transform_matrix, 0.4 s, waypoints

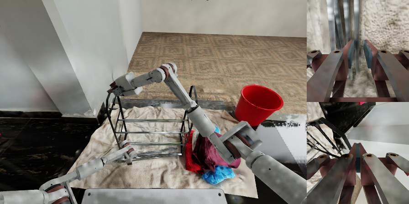R 642 209 596, 43 70 -57, 30 49 82, 0. L 546 167 25, 13 2 -99, -98 -14 -13, 19. Base. Camera 113 1 1051, 71 0 -71, 0 -100 0
right matrix: -0.852 0.303 0.428 0.642 0.524 0.485 0.700 0.209 0.005 0.820 -0.572 0.596; gripper: 0.000
left matrix: 0.139 -0.981 0.132 0.546 -0.990 -0.138 0.023 0.167 -0.005 -0.134 -0.991 0.025; gripper: 0.019
base: 0.000 0.000 0.000

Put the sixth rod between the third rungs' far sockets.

right matrix: -0.850 0.304 0.429 0.642 0.526 0.485 0.698 0.209 0.004 0.820 -0.573 0.596
left matrix: 0.145 -0.980 0.137 0.549 -0.989 -0.143 0.022 0.165 -0.002 -0.139 -0.990 0.023; gripper: 0.000
